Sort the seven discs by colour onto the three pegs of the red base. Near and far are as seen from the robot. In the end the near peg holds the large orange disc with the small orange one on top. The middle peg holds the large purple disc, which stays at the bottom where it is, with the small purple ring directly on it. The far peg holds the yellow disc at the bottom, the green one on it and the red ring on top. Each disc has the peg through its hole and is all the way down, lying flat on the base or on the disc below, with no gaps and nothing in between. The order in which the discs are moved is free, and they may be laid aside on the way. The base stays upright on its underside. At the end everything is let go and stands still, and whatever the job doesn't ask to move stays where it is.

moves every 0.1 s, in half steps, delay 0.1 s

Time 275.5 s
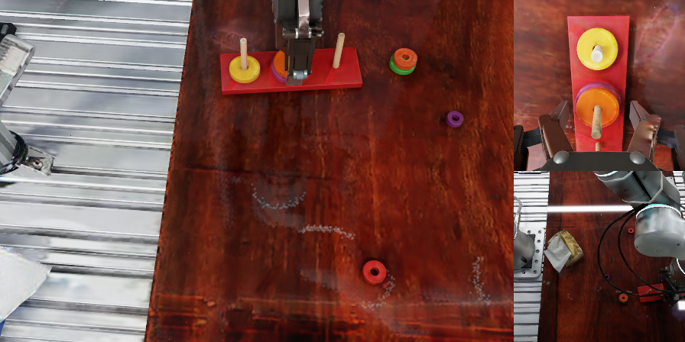C563 R512637362500600500506500400065e594467328

hold
hold
hold
R498500500502498500460
R498500500502498500460
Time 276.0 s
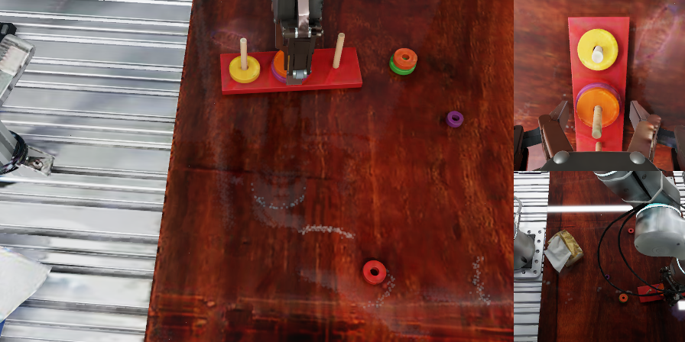C563 R512636362500600500507500400064e595467328

R500500500500500498460
R502500504500502498460
R498500504500500500460
R500502502500500500460
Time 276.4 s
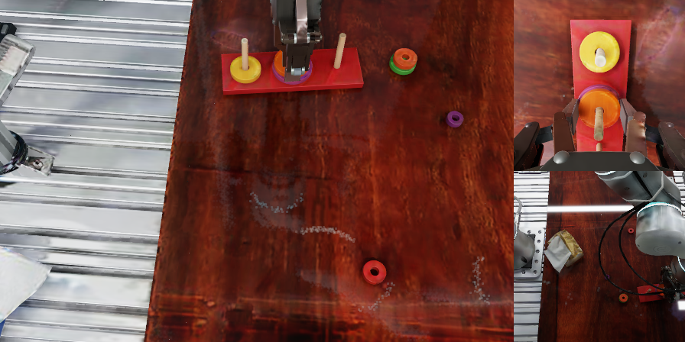C563 R511636362500600500507500400045e594467328

R502494502
R502486500
R500474500
R498466502
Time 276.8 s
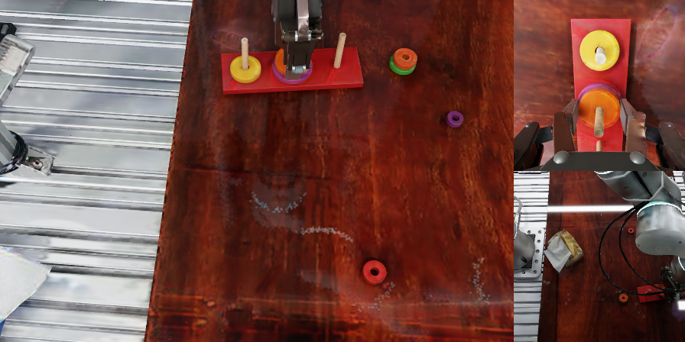C563 R512635362500600500507500400045e596466328

R496456502
R494452500
R492448501
R492450501
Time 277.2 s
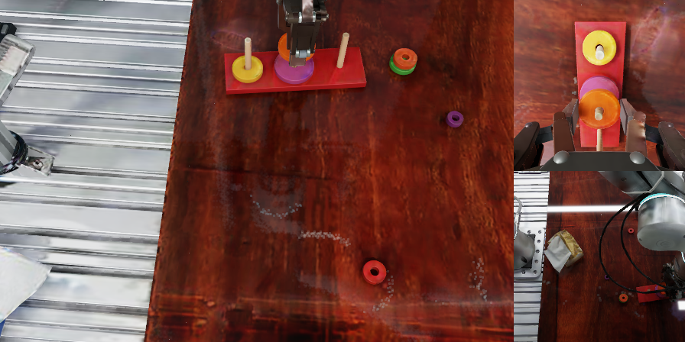C563 R513629362501600500507500400045e599463327

R498454502
R504458502
R518464503
R530470502
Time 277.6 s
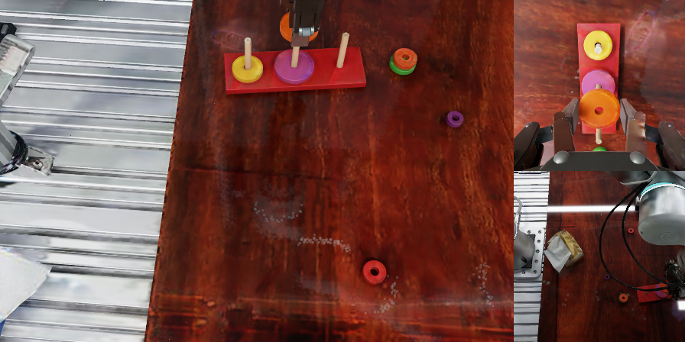C563 R513620363500600500507500400045e605460326

R524484500
R512494499
R504500498
hold
